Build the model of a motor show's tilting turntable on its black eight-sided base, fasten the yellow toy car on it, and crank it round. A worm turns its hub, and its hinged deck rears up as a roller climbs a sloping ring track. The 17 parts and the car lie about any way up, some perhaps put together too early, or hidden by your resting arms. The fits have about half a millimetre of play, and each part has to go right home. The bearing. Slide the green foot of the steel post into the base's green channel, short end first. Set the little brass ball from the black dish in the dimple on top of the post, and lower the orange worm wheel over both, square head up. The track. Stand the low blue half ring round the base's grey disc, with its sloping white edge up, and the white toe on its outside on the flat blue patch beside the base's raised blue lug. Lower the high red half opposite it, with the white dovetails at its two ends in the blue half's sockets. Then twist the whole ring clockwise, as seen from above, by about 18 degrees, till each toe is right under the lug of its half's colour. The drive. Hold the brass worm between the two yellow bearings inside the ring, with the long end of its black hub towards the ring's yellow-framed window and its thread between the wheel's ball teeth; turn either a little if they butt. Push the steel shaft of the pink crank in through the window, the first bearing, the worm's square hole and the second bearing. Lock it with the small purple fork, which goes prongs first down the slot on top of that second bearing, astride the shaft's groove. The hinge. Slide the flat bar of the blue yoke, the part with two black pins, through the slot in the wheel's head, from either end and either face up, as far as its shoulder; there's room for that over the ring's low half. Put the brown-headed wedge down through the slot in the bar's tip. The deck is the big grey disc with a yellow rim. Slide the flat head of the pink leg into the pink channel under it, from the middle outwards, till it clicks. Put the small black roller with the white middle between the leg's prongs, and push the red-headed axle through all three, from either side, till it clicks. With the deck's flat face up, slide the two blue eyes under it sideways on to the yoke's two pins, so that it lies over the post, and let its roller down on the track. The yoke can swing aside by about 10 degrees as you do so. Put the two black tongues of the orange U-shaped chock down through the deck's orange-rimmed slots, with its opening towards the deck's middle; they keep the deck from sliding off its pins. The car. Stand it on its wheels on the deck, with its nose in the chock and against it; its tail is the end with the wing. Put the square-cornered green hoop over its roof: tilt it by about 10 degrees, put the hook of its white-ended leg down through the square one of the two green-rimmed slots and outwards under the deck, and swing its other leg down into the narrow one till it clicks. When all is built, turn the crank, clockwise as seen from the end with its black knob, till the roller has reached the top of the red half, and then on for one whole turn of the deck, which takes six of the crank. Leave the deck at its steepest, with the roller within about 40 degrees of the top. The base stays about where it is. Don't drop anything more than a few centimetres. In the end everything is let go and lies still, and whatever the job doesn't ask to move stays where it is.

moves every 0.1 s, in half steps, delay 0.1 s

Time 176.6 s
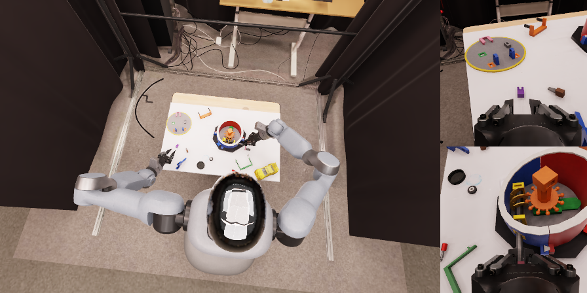C572 R542841367447585496523519596011e618733300 L429844359533562572591501458027e376715276

R486496505
R500500500
hold
hold
hold
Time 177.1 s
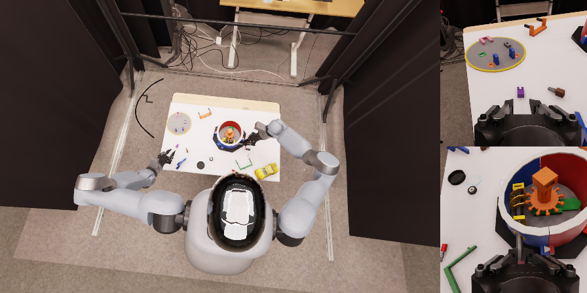C572 R542841367447585496523519596011e618733300 L429844359533562572591501458027e376715276

hold
R498496502
R498494502
R496494502
R492494504
R488496505
R486496505
R490496505
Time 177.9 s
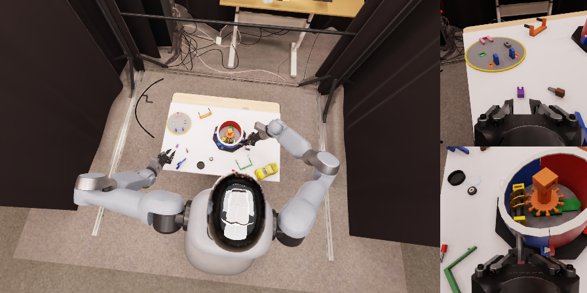C572 R541841367447585496523518596011e618733300 L429844359533562572591501458027e376715277

R494496504
R494496502
R496496502
R496496502
R496496502
R496496502
R496496502
R496496502
R496496502
R496496502
R496498502
R496498502
R498498502 L507510512
L513520521
L513518525500500498500
